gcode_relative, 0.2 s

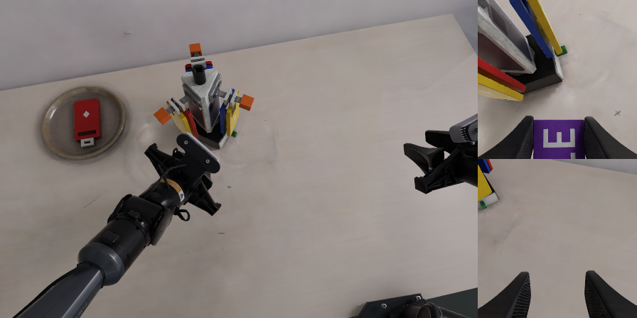R 285 -332 248, 72 25 -65, 30 -95 -3, 40. L 376 40 129, 59 -37 -72, -76 -57 -32, 37. Camera 116 11 764, 37 -8 -92, -21 -98 0

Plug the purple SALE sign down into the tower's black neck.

T1 G91 G1 X-18.6 Y-6.4 Z-8.9 A0.1 B-1.6 C-4.5 S41.1
T2 G91 G1 X5.3 Y-2.6 Z9.4 A1.8 B-3.9 C-3.3 S0.0
